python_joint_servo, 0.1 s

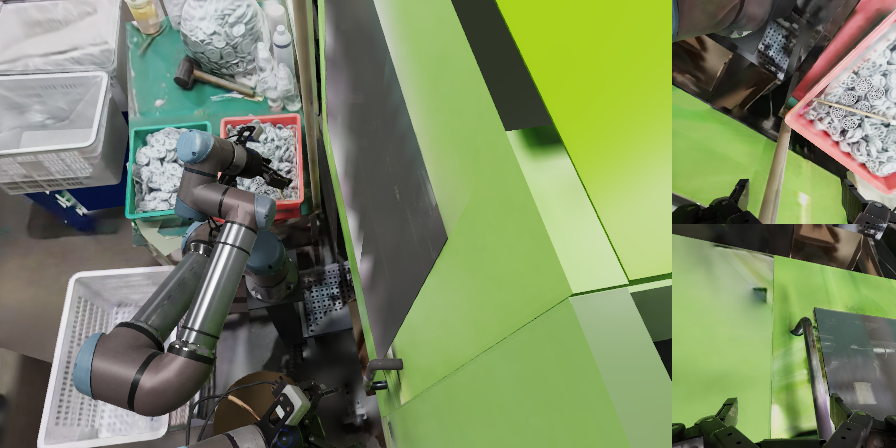R joints 159 -146 126 -111 -136 40, 133 -130 468, 84 15 -52, -19 98 -1, 88. L joints 153 -151 145 -112 -113 25, 76 513 247, 56 20 -81, -50 86 -13, 88. Camera 103 -173 1318, 8 43 -90, 98 -18 0
right.servo_j([2.770, -2.544, 2.202, -1.931, -2.378, 0.706])
right.gripper.move(0.088)
left.servo_j([2.671, -2.640, 2.537, -1.950, -1.980, 0.439])
left.gripper.move(0.088)

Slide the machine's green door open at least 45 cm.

right.servo_j([2.944, -2.401, 2.134, -1.948, -2.454, 0.814])
left.servo_j([2.798, -2.390, 2.600, -2.126, -1.799, 0.507])
